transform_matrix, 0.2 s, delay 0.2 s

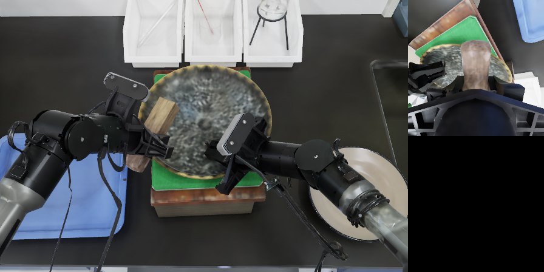R 337 -9 193, 40 73 -56, -88 48 0, 5. L 340 109 251, 44 -38 -81, 49 86 -14, 36. Camera -1 -1 869, 48 2 -88, 0 -100 -2
right matrix: -0.264 -0.878 0.400 0.337 -0.489 0.479 0.729 -0.009 -0.832 -0.003 -0.556 0.193; gripper: 0.005
left matrix: -0.754 0.488 0.440 0.340 0.336 0.862 -0.381 0.109 -0.565 -0.139 -0.813 0.251; gripper: 0.036

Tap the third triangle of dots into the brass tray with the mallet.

right matrix: 0.061 -0.922 0.381 0.351 -0.653 0.252 0.714 -0.008 -0.755 -0.292 -0.587 0.220; gripper: 0.000
left matrix: -0.810 0.178 0.559 0.361 0.113 0.982 -0.149 0.228 -0.576 -0.058 -0.816 0.176; gripper: 0.000
